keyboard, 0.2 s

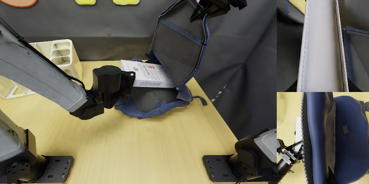R 160 61 368, -43 74 52, 90 33 27, 5. L -30 290 399, 37 19 91, 28 -96 8, 36. Camera 422, 0 69 72, 100 0 0

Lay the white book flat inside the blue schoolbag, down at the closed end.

R> x5 L> d16 f10 w5 x7
